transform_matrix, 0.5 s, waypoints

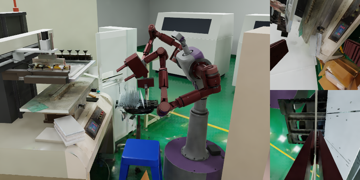R 302 -420 -28, -7 1 -100, 99 -11 -8, 2. L 573 261 375, 84 -10 -54, -53 -36 -77, 91. Camera 651 1776 822, -10 -93 -34, -99 11 0
right matrix: 0.111 0.991 -0.074 0.302 0.994 -0.110 0.011 -0.420 0.003 -0.075 -0.997 -0.028; gripper: 0.002
left matrix: 0.116 -0.535 0.837 0.573 -0.929 -0.358 -0.100 0.261 0.353 -0.766 -0.538 0.375; gripper: 0.091

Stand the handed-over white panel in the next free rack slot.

right matrix: 0.113 0.991 -0.078 0.304 0.994 -0.113 0.011 -0.421 0.002 -0.078 -0.997 -0.029; gripper: 0.000
left matrix: 0.115 -0.535 0.837 0.573 -0.929 -0.357 -0.100 0.261 0.352 -0.766 -0.538 0.375; gripper: 0.092
